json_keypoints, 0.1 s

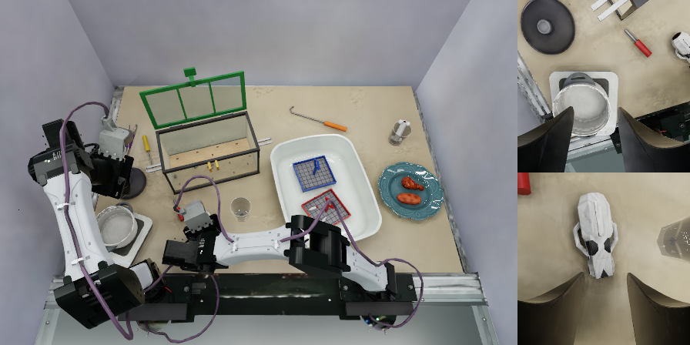R 150 150 35, 73 10 -68, 34 -91 23, 45. L 217 368 221, 45 -15 -88, -33 -94 -1, 46. Camera -150 22 976, 47 0 -88, -1 -100 0
{"right": {"points": [62.2, 137.1, 115.8, 138.6, 179.4, 27.2, 160.9, 120.0, 42.1]}, "left": {"points": [163.5, 385.9, 327.1, 206.4, 336.9, 221.1, 228.1, 398.8, 221.6]}}

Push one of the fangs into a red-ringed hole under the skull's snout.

{"right": {"points": [55.4, 115.2, 194.2, 128.7, 167.1, 108.1, 154.8, 107.7, 119.7]}, "left": {"points": [161.5, 377.2, 319.6, 204.5, 329.6, 213.0, 224.2, 392.7, 213.2]}}
